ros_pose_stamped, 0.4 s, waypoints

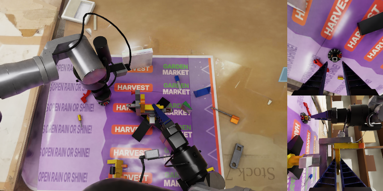R 375 11 151, 68 73 1, 0 -1 100, 11. L 411 208 53, 3 -4 -100, -74 -67 0, 41. Camera 153 -4 862, 34 7 -94, 21 -98 0
right_pose: {position: {x: 0.3748, y: 0.0109, z: 0.1508}, orientation: {x: 0.261, y: 0.655, z: 0.661, w: 0.257}}
right_gripper: {position: 0.0108}
left_pose: {position: {x: 0.4113, y: 0.2080, z: 0.0529}, orientation: {x: 0.913, y: -0.407, z: 0.022, w: 0.011}}
left_gripper: {position: 0.0411}

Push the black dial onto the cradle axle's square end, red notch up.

right_pose: {position: {x: 0.3747, y: 0.0108, z: 0.1508}, orientation: {x: 0.262, y: 0.654, z: 0.661, w: 0.258}}
right_gripper: {position: 0.0000}
left_pose: {position: {x: 0.4111, y: 0.2078, z: 0.0213}, orientation: {x: 0.912, y: -0.410, z: 0.024, w: 0.013}}
left_gripper: {position: 0.0417}
